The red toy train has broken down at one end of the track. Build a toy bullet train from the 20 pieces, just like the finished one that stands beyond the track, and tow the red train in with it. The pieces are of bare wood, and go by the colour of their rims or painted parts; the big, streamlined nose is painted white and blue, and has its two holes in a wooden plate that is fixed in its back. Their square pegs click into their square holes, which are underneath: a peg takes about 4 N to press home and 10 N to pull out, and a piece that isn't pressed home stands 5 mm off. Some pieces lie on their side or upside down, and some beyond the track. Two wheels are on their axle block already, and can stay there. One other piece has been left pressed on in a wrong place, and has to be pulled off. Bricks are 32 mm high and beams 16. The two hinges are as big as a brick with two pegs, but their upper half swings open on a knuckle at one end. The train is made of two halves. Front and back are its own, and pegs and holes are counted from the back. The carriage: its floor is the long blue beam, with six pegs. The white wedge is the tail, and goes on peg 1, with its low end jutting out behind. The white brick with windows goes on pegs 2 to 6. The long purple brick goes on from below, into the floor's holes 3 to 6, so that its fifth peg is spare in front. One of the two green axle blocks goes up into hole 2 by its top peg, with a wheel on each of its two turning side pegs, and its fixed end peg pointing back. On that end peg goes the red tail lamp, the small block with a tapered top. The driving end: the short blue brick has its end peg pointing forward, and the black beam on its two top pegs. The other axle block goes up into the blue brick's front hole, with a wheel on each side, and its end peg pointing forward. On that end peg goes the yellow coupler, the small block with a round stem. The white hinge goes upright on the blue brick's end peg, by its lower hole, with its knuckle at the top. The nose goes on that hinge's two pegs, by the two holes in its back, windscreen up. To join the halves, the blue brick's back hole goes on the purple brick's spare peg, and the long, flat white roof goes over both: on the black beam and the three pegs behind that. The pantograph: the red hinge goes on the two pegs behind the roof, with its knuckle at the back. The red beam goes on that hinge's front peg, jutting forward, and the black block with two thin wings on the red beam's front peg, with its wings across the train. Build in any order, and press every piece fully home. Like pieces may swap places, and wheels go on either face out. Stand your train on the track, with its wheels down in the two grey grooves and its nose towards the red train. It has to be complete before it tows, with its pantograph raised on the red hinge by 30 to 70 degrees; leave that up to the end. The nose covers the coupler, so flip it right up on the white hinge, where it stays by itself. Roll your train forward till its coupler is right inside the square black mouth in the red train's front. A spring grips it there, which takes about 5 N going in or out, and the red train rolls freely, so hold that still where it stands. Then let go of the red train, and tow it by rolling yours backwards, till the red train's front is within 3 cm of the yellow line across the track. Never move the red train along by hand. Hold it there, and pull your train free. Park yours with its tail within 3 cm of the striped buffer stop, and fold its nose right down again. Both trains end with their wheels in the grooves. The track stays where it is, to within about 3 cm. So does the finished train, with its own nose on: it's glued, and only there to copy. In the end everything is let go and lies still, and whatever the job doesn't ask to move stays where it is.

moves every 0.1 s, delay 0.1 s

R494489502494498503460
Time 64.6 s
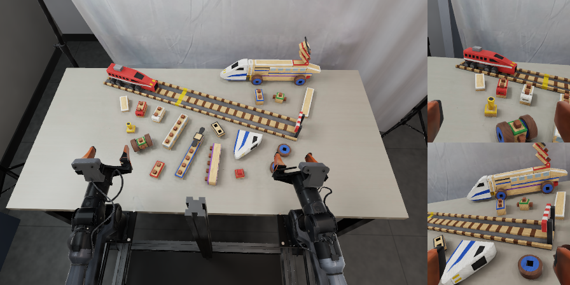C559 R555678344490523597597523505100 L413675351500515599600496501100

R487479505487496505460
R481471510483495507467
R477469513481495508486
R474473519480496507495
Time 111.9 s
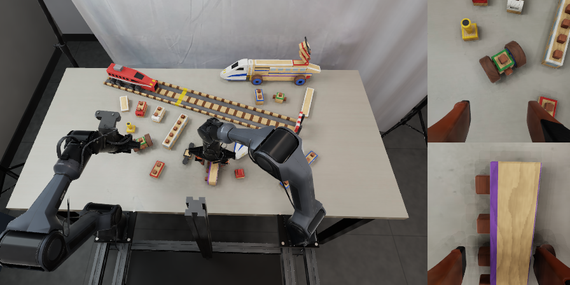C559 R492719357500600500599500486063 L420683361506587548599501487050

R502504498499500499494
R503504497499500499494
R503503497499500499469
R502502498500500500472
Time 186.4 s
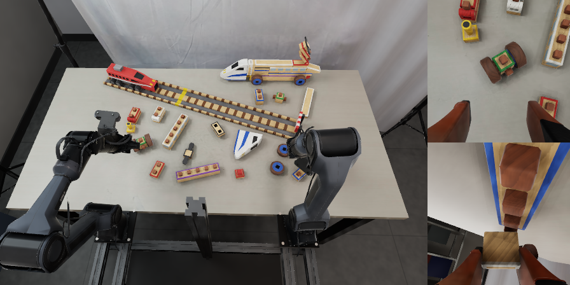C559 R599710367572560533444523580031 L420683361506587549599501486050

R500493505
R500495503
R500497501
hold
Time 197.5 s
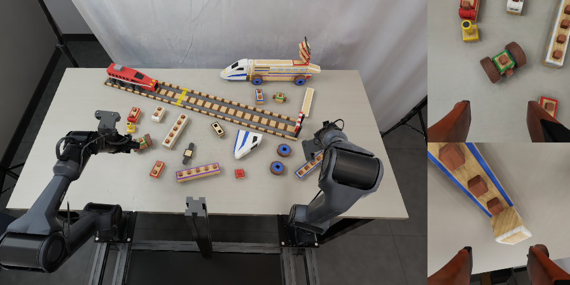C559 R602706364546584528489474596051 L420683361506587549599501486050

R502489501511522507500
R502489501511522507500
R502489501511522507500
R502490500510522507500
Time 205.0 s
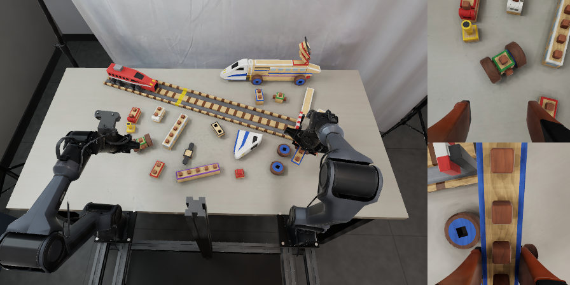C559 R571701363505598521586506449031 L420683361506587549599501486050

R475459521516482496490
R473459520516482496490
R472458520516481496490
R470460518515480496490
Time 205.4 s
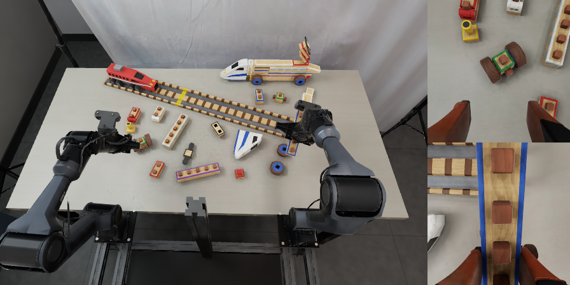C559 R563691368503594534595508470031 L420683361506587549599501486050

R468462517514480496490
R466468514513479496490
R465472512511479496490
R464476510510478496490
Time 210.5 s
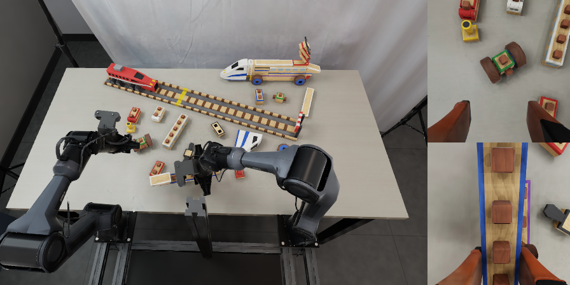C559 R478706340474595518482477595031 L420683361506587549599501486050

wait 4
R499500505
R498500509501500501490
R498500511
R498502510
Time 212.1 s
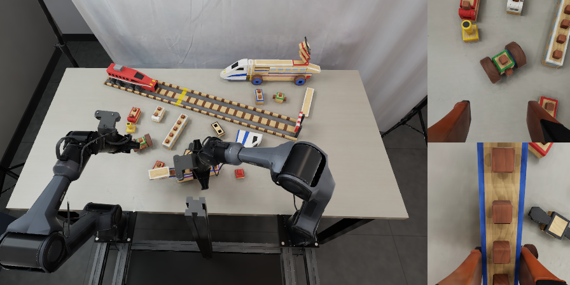C559 R476706345472594519483476595031 L420683361506587549599501486050

R501503501
R501503501
R501503501
R501502500
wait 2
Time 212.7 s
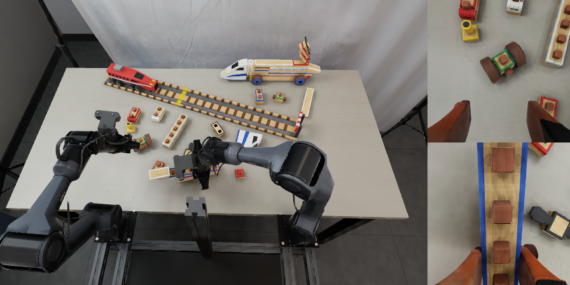C559 R477707346473594519483476595031 L420683361506587549599501486050

hold
R500502500
R500503500
R499503500
R498502500
R497502501
R496500502
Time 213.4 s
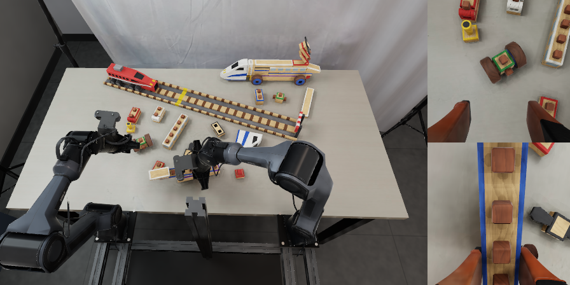C559 R476708346473594519482476595031 L420683361506587549599501486050

R494499503
R494499504
R496500502
R499501501
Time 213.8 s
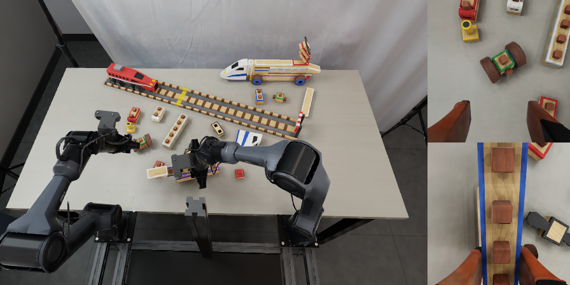C559 R474708347472594519483476595031 L420683361506587549599501486050

hold
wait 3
R499502499500498497490
R498504498499496495490
R499506498498497491490
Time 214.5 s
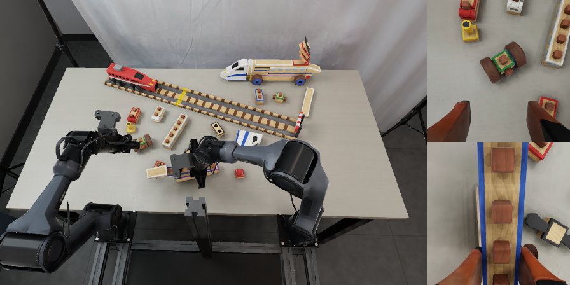C559 R474708347473594519482476595031 L420683361506587549599501486050

R499508498498497488490
R500508497498498486490
R501508497498499485490
R502507497497501487490
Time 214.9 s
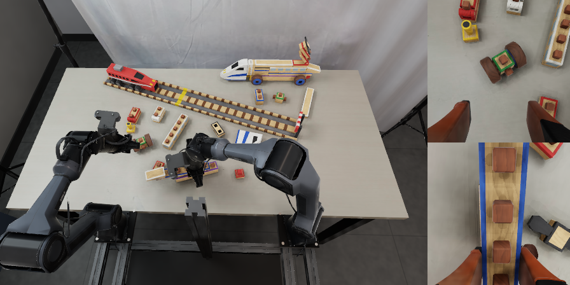C559 R473710348484597515477481595031 L420683361506587549599501486050

R502507497496502488490
R502506498495503490490
R502505498494503491490
R503504497492502492490
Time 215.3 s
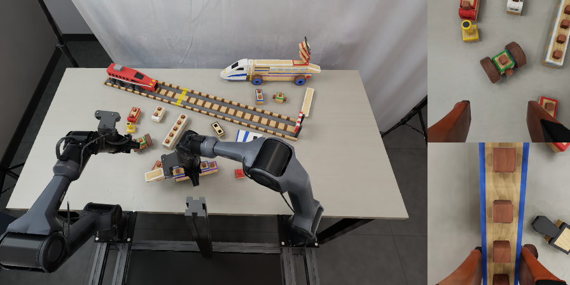C559 R473712348495599511477488597031 L420683361506587549599501486050

R505503496491500494490
R507509496494500496490
R508515495497500497490
R508518495500500498490
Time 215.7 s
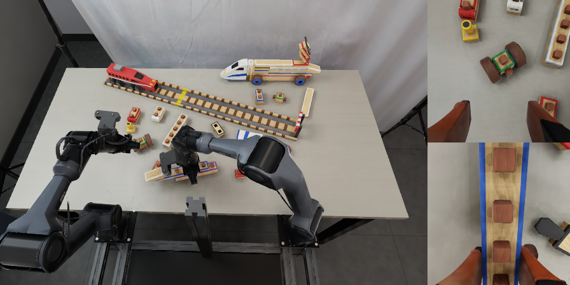C559 R472712348498600505478495597031 L420683361506587549599501486050

R509522494500500499490
R509521494497500499490
R509520494493500498490
R512533493491500493490
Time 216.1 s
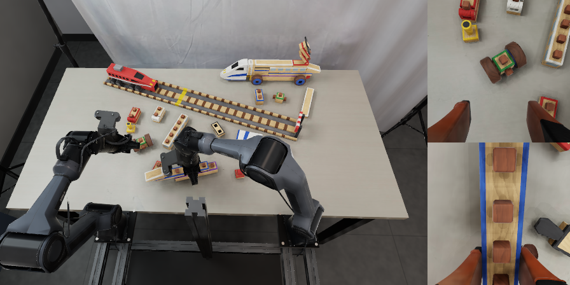C559 R472712348495600506478494597031 L420683361506587549599501486050

R515546491489500487490
R515544491494500485490
R514541491500500486490
R511523492502500491490
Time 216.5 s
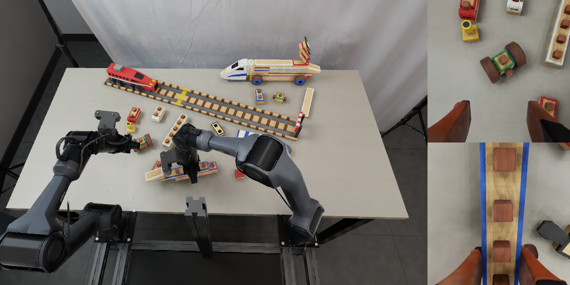C559 R472714348498600501478499597031 L420683361506587549599501486050

R508507495504500495490
R508509496503500497490
R509511496502500499490
R512526494498500498490
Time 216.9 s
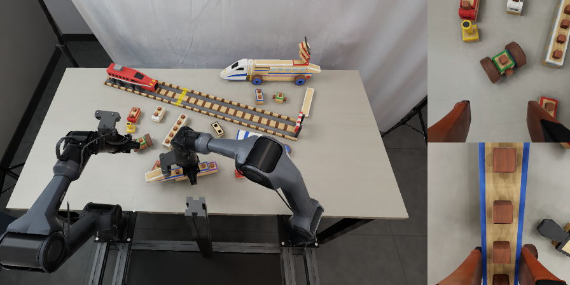C559 R472714348500600505478495597031 L420683361506587549599501486050

R514540492493500497490
R515541492492500496490
R514539493493500493490
R513538493494500490490
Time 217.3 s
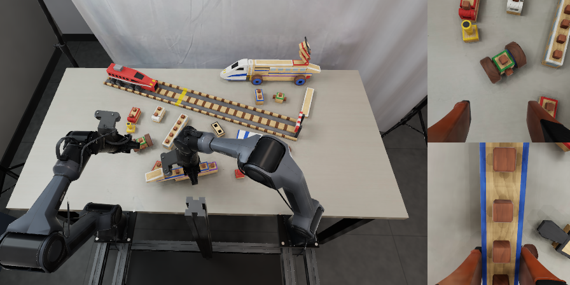C559 R472714348496600503478496597031 L420683361506587549599501486050

R510520494497500492490
R506501496500500495490
R506498495500500496490
R506493496500500496490
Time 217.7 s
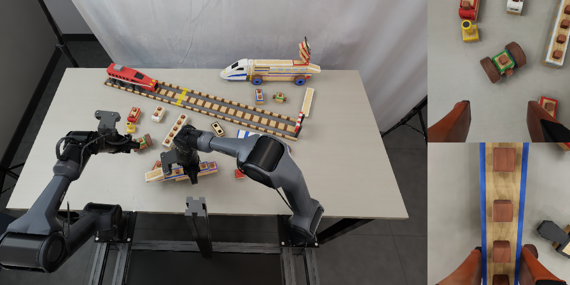C559 R472714348497600502478498597031 L420683361506587549599501486050

R505495496500500496490
R504496497500499497490
R503499497
R502502497
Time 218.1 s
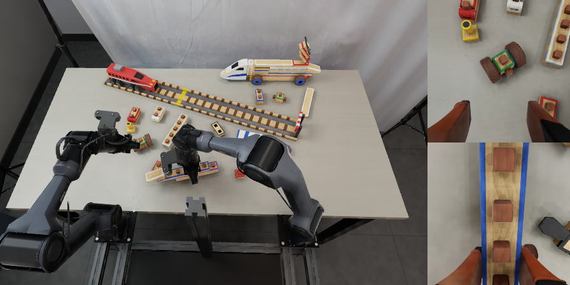C559 R473713348499600502478498598031 L420683361506587549599501486050

R502502497
R502501497
R503500497
R503500497
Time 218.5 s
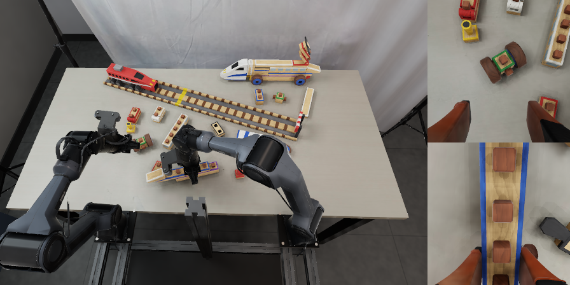C559 R473713348499600501478499597031 L420683361506587549599501486050

R503500497
R503500496
R502500497
R502500498
R502501498
R502501498
R502501499
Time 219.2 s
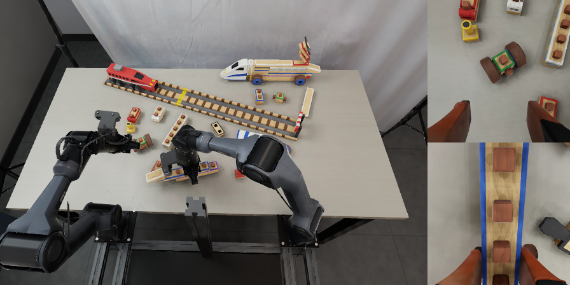C559 R473713348500600502477498597031 L420683361506587549599501486050

R502501499
R502501499
hold
hold
hold
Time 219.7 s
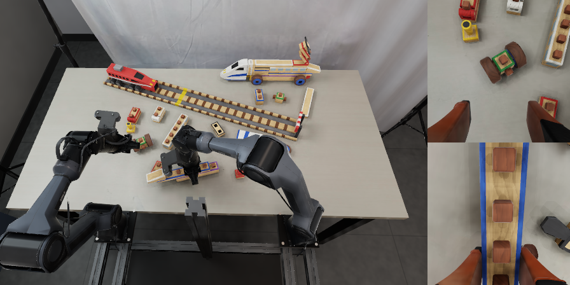C559 R473713348500600502478498597031 L420683361506587549599501486050

hold
R500501500500500500521 L509501513498503500500
R499502501501500500521 L517503525496506501500
R498501501501500500514 L517502525496506500500
R497500502 L520504528496507501500
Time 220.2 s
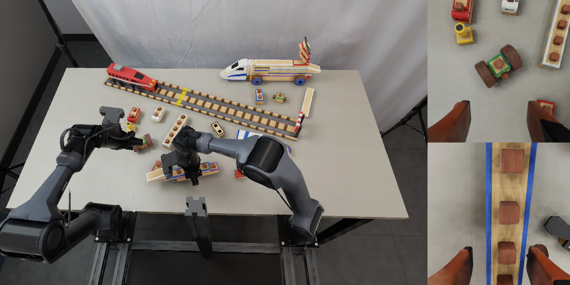C559 R474714347501600502477498597050 L423684365507589545599501483050

R497500503 L523506530496507501500
R497500503 L525507530496508501500
R497491503 L526510529496507501500
R498483503 L528513529496507501500
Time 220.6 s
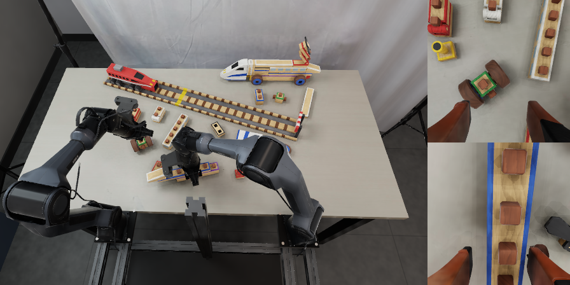C559 R474714347501600502476498597051 L430687374509592538597501475050

R498478503 L526514526496507501500
R503469510502505504500 L528516525496507502500
R507464518503509507500 L529518524497507502500
R510464521503511507500 L528518521497506502500
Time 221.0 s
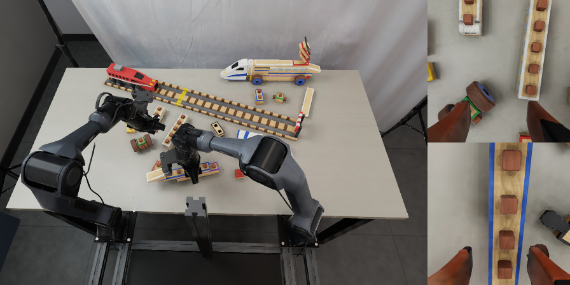C559 R474708348500600503478497597051 L439692382510595531595500468050

R515467524503514508500 L528520519497506502500
R518469524503516508500 L529523518497506502500
R518472523503515508500 L528522517497506502500
R520473524504516508500 L524524515498505501500
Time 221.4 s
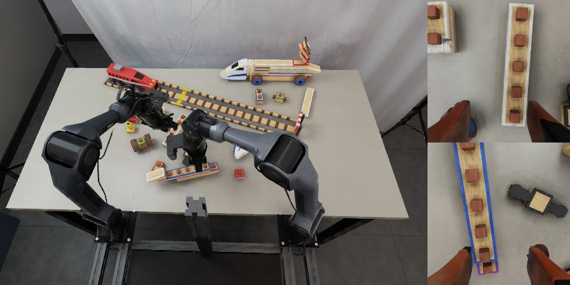C559 R479697355493599508492492599051 L448700388510596525592500461050

R523472524504517509500 L521526513499504501500
R519476521504515508500 L516523510500503501500
R520475522504516509500 L511513507
R522474523505517510500 L506504504
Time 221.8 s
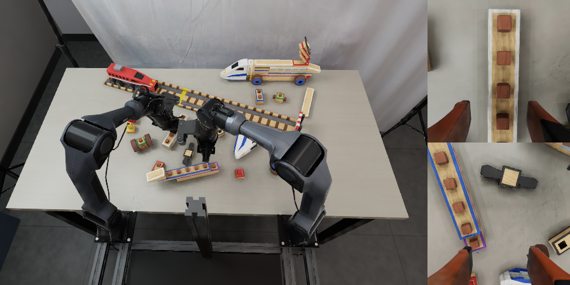C559 R487690361489599513509488599051 L454709391510597521591500458050

R520477520504515509500 L503498503
R522477519505516510500 L503498502
R525476519505518510500 L503498502
R521480517504515509500 L502498502
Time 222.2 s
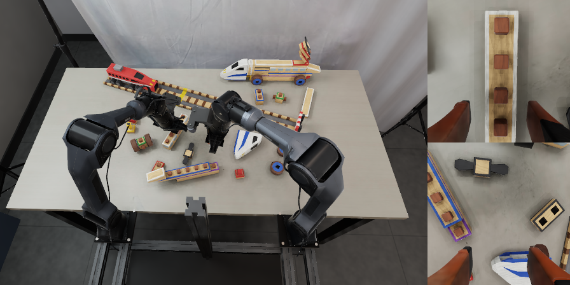C559 R495683366485597520526484595051 L455710391510597521591500458050

R525480516504516509500 L502498502
R529479515505518510500 L501499501
R524482513504515509500
R526483512505516509500
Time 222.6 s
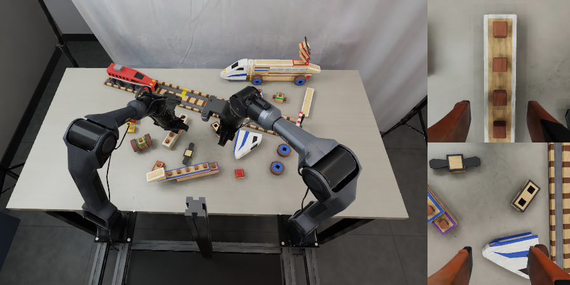C559 R505677369482595527543483589051 L455709392510597522590501457050

R531484511505518509500
R526486509504516508500
R529487507504517508500
R533488506504519508500
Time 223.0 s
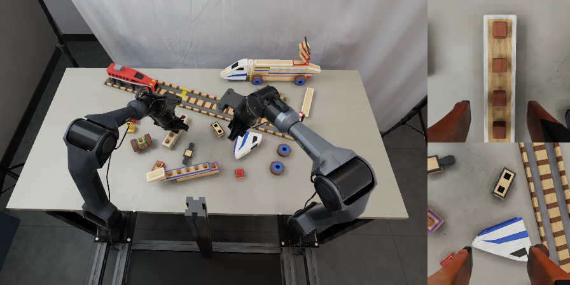C559 R515674371481592534559483579051 L455709392510597522590501457050

R527490505504515507500
R529492503504516508500
R534495501504518508500
R527495501503516507500
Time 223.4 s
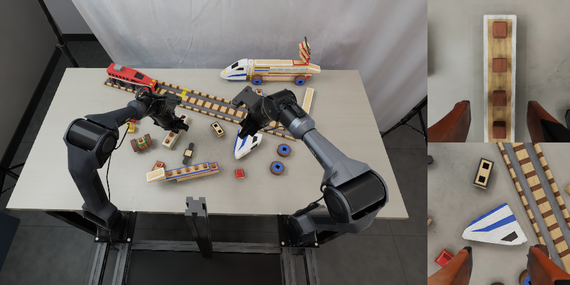C559 R525672370483590539573485567051 L455709392510597522590501457050

R528497499503517507500
R532499496503519508500
R527500497503516507500
R527503494503517506500
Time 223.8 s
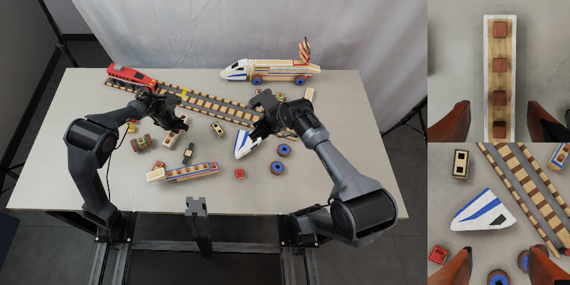C559 R536673367486589543585488552051 L455709392510597522590501457050

R530505492503518507500
R525503494503516506500
R525505492503516506500
R523506491503516506500
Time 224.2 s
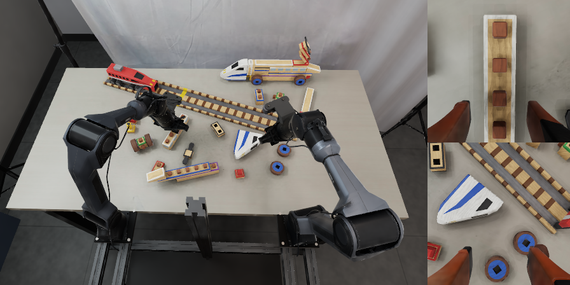C559 R545676363490588545593492537051 L455709392510597522590501457050

R523508490502516506500
R515503496502511504500
R511502497502509504500
R510502498503509504500
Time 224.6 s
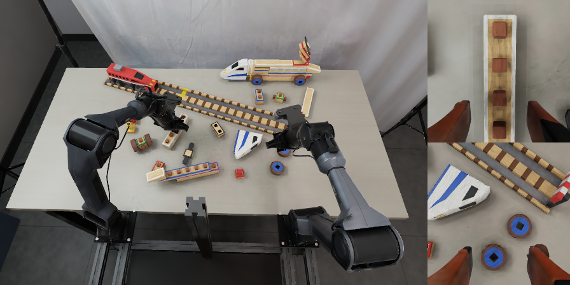C559 R551679358493588546597495523051 L455709392510597522590501457050

R510503497503509503500
R509502498503508503500
R508501499503507503500
R508500500503506502500
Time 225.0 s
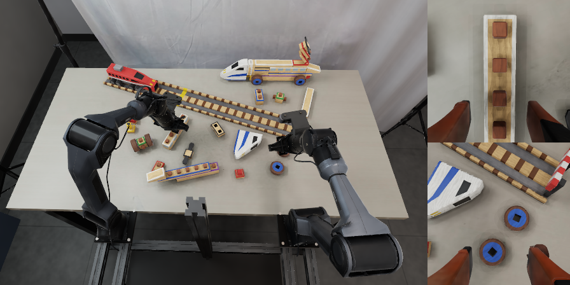C559 R554682356495588547599497516051 L455709392510597522590501457050

R507500501503506502500
R507500501503506502500
R506499501503506502500
R504498502503504502500
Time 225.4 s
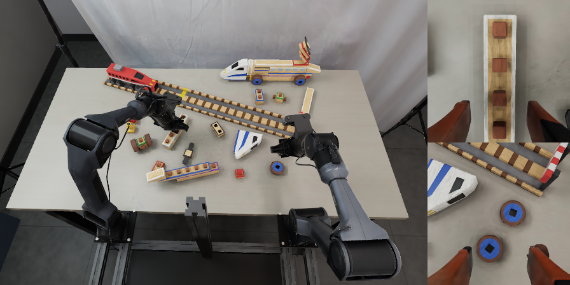C559 R556683354496588547599499511051 L455709392510597522590501457050

R503496504503503502500
R502496505503502501500
R501495505503501501500
R501495505503501501500
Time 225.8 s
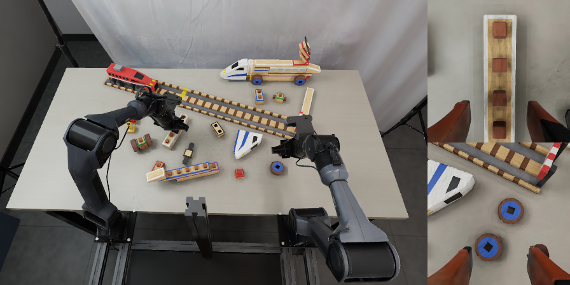C559 R557684353497588547600499508051 L455709392510597522590501457050

R501495505503501501500
R500496504
R500497503
R500498502
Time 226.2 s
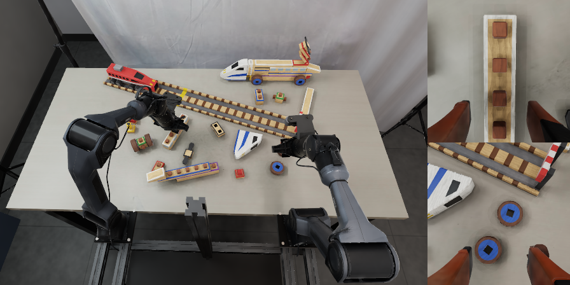C559 R557683354497587549600500507051 L455709392510597522590501457050

R500498501
hold
hold
L501508502
L502514504
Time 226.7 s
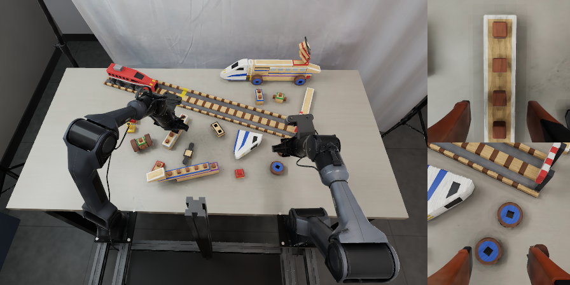C559 R557683354497587549600500507051 L455709392510597523590501457050

L502518505
L501520503
L501518502
L501514501
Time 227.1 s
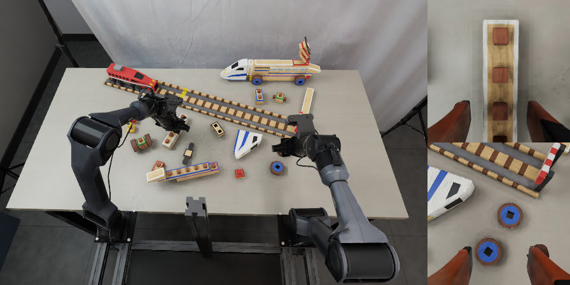C559 R557683355497587549600500507051 L456713394510597524590501457050

L501513500
L501513500
L501514500
L500513500
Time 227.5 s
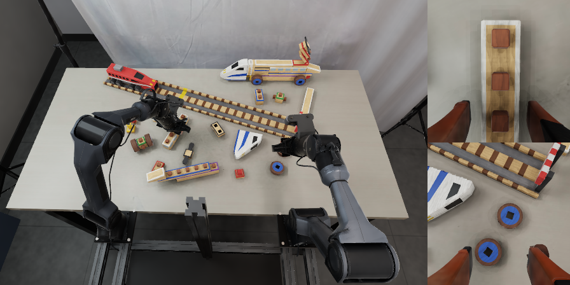C559 R557683355497587549600500507051 L456716394510597524590501457050

L500511499
L500509499
L500507498499501500467
L500506498498501500467
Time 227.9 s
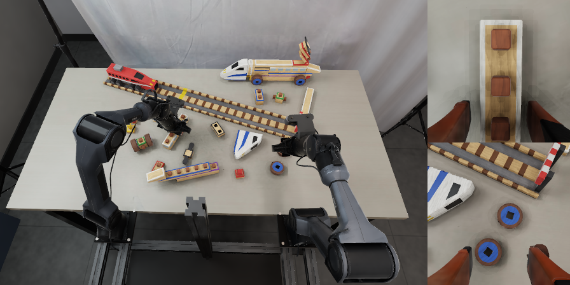C559 R557683355497587549600500507051 L457718395510597524590501457043

L500506498498500500480
L499505498498500500487
L499505498498500500487
L500505498499500500487
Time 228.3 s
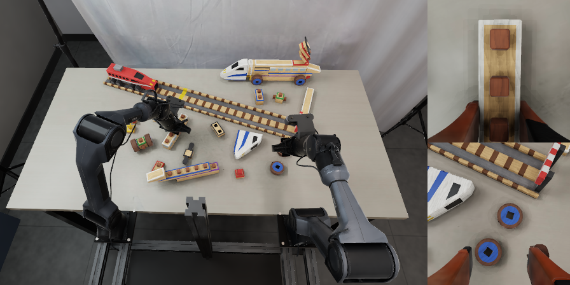C559 R557683355497587549600500507051 L457718395510597524590501457031

L499504498
L499504499
L499504499
L499504499
L499503499
L499503499
L499503499
L499504499
L499503499
L499503499
L499504499
L499503499
L499503499
L500493498
L501482498
L512468491501506502490
L525454487504512502490
